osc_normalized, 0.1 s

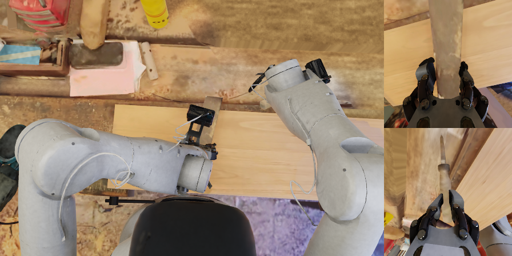R 477 -251 146, 16 -16 -97, -90 -43 -8, 13. L 338 -32 119, 38 -14 -92, -23 -97 5, 54. Camera 199 -11 1194, 17 1 -99, 4 -100 0

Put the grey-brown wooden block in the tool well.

[0.019, -0.001, -0.026, -0.027, -0.004, 0.008, 1.00, 0.044, 0.015, 0.002, 0.002, -0.002, -0.028, 0.79]
